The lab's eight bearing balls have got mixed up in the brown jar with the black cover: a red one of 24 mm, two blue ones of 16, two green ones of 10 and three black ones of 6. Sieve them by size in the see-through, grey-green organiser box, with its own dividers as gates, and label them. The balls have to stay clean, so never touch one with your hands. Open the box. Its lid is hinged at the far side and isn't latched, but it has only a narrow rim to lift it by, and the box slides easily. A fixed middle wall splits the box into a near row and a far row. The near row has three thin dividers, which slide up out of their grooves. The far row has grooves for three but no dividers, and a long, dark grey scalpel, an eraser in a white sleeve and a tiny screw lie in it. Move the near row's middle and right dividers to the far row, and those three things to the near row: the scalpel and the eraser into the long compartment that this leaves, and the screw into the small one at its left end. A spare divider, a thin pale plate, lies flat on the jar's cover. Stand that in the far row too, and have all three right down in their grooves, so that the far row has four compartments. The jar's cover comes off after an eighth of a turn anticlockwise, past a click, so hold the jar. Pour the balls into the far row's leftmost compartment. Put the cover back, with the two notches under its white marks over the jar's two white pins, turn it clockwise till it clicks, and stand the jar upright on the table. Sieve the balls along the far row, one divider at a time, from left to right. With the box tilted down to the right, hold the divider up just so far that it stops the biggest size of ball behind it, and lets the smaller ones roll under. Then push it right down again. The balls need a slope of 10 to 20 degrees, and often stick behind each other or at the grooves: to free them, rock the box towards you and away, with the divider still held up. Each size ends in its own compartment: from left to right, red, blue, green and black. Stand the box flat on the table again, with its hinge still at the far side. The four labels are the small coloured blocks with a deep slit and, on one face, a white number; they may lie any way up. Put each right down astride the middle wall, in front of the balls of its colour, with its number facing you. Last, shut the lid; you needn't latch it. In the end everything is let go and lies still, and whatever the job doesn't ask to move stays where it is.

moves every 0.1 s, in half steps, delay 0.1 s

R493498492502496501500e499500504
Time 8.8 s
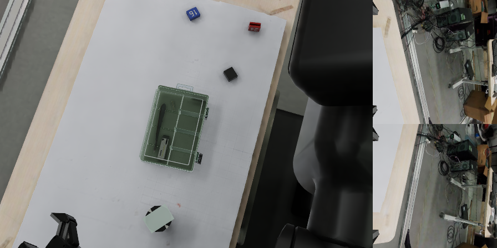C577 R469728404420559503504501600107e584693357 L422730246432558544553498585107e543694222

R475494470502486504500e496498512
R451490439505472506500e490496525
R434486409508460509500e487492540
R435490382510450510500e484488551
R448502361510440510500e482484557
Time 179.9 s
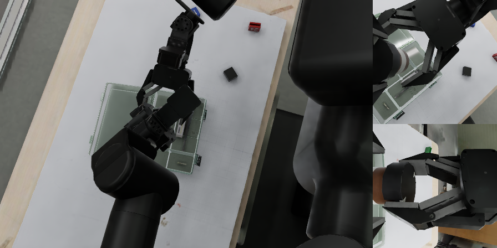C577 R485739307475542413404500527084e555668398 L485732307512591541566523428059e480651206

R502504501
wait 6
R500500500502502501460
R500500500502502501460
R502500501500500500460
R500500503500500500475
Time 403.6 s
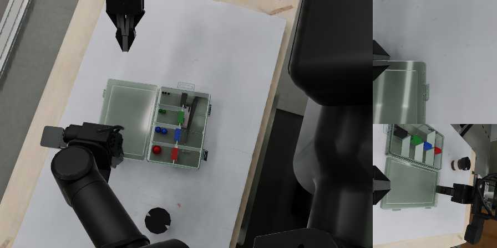C577 R464743353496562421400500506000e540675382 L458769292511599498516500599001e489675234

hold
hold
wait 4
L500492500502500514499
L500482500505500529499
L507480500507502533499
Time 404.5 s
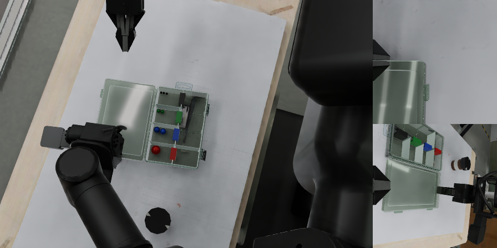C577 R464743353496562421400500506000e540675382 L457768292504600498515501599001e491676230

L512480501507502530499
L513480500507502530499
L514480501506502532499
L517482501506502532499
L519482502507502530499
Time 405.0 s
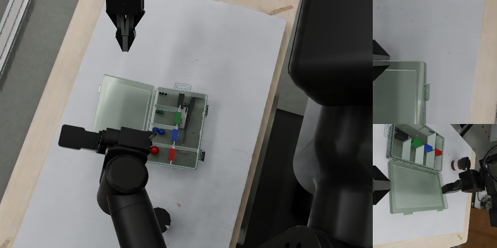C577 R464743353496562421400500506000e540675382 L457762292472596503515501599001e500679216

L522484501507502530499
L522484501506502532499
L524484501507500530499
L526486500507500530499
L526488500506502532499
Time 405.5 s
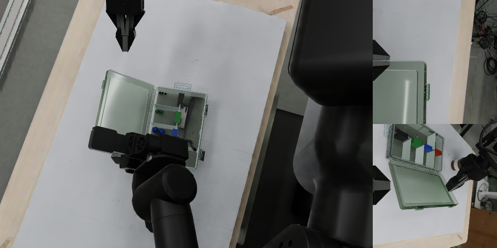C577 R464743353496562421400500506000e540675382 L459757292443582508515500599001e508682209

L528490499505502529499
L528490499505502529499
L527492498506502532499
L528494499505500529499
L530496500505500529499
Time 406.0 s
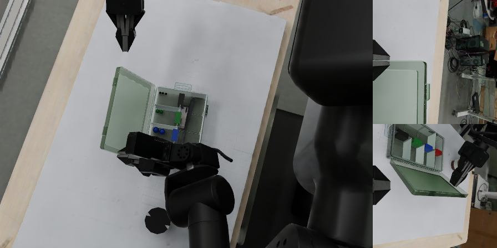C577 R464743353496562421400500506000e540675382 L463752291420559512515500599001e517686208

L529496502506502532499
L530498498504502531499
R495500471 L527500498505500526499
R490500441 L523502500504500521499e539516522
R492500431 L519502502504500518499e535514520
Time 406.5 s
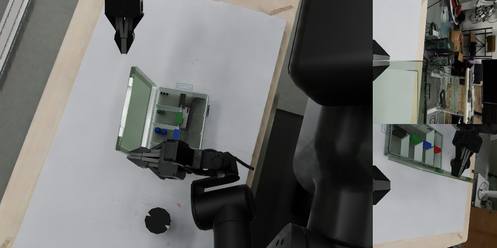C577 R463743350495562422400500507000e541675382 L469750290407534514515500599001e525690211

R497500455 L511502499503500510499
R498500466 L504502501
R496502466
R496502462
R498500470
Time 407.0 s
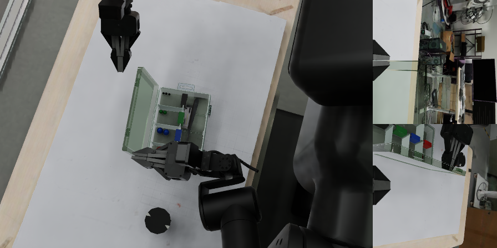C577 R461743340495562421400500506000e542678380 L470751290405528515515500599001e529691214

R498500476 Le516502499
R499500479 Le517502501
R499502479
R497502480500498500500
R497500480
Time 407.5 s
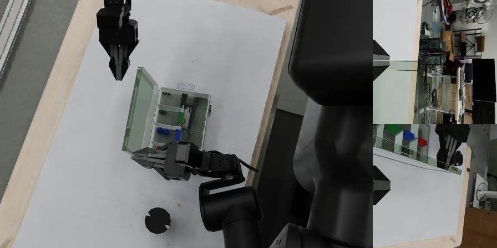C577 R461743335495562421400500506000e543678378 L470751290405528515515500599001e531692214

R497500485
R497498490
R499500494
R501500496
R500500497
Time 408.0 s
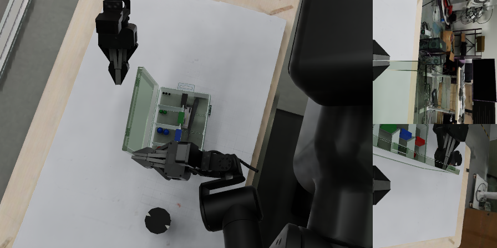C577 R461743333496562421400500505000e542679377 L470751290405528515515500599001e531692214

hold
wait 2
L500500500500500500525
L500500500500500500525
L500500500499500502518
L500500497499500502505
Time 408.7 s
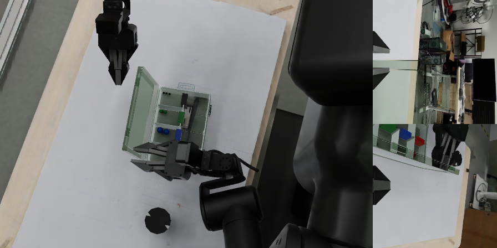C577 R461743333496562421400500505000e542679377 L471750291405527515516500599023e531692214

L500502497
L500502497
L498502496
L523498493
L546492490
L540492470
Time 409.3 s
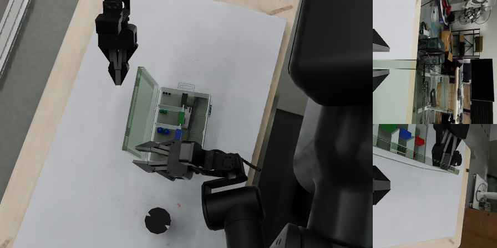C577 R461743333496562421400500505000e542679377 L473749290405526515515500599025e532691212

L519490452
R514496495500492500500 L503484437
R525492491500484500500 L498478433e512472436
R522492494502486501500 L495482441e514474445
R532486492504486501500 L495482438
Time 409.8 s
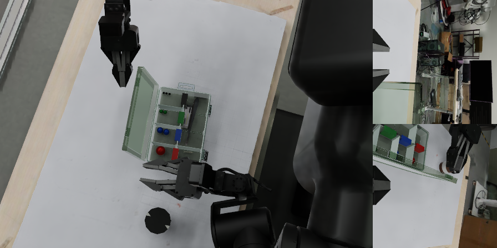C577 R464742331501562421400500498000e543679378 L477744278405527515516500599025e534686201

R544482486507482500500 L493478434
R542486485507482500500 L494482440
R549488479510486500500 L495482441
R559490472514488501500 L493478434
R556492473512490501500 L494482440
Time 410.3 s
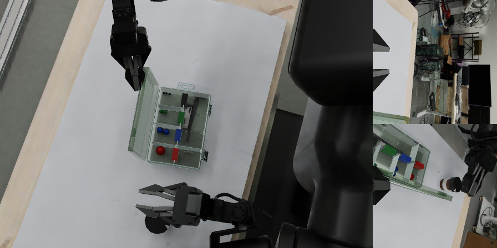C577 R474738327511568427401500485000e549679382 L475739263405527515516500599025e533679189

R554500476513498503500 L494480442
R557508478520506503500 L494478435e503456457
R555508477519506502500 L492480441e504460462
R556514473522508501500 L497492468
R561524474528514504500 L500498490
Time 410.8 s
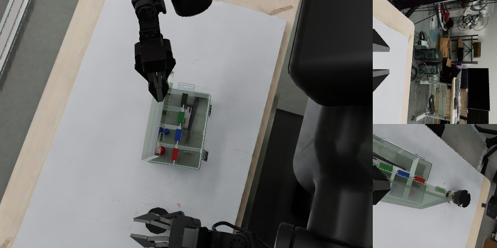C577 R486739322507580440401500487000e561680386 L474734249405527515516500599025e533669179

R547514475514506501500
R545520477516506499500 L498500496
R546534483527516501500 L498500496
R544522473514508498500 L498500496
R539526472511508499500 L498502496
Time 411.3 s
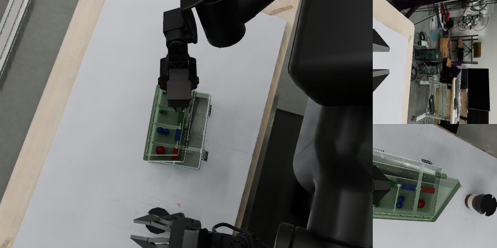C577 R497745317500590457400500498000e568683384 L474734249405527515516500599025e533669179

R535544481521516499500 L498502496
R543538470514512495500 L498502496
R531534476511510499500
R521536486513512500500
R523534483510510497500
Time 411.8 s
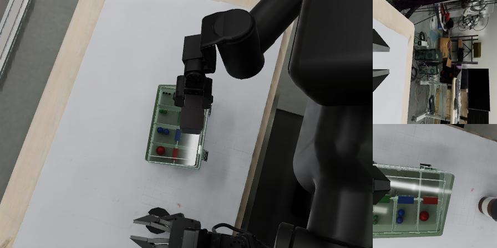C577 R503754313496596471400499510000e571687377 L474734249405527515516500599025e533669179

R517528488507508498500
R512524491505504496500
R509522495505504496500e492504491
R505514496
R502510497
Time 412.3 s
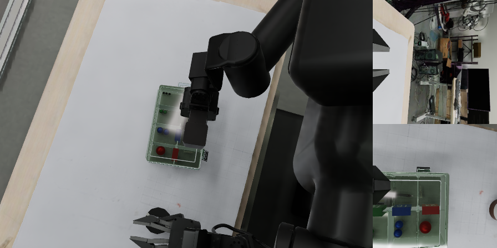C577 R507761310497597477401500515000e570689372 L474734249405527515516500599025e533669179

R502512497503500500500
R504514495
R504512495503500500500
R501510498
R501506498 Le511500499
